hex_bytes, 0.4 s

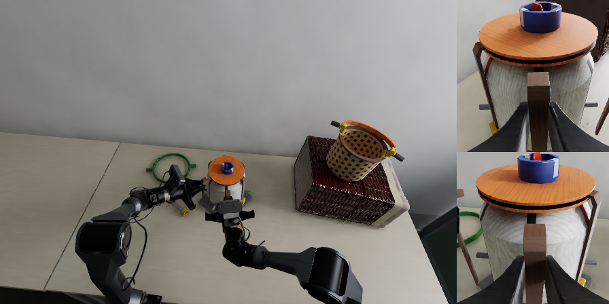R 23 770 443, -8 30 95, 100 0 8, 15. L -79 765 501, 83 30 47, 50 0 -87, 15. Camera 962, 2 75 66, 100 -3 0

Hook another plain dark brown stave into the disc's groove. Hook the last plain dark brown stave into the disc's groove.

85180985C800800800FFF81C801860800800800FFF
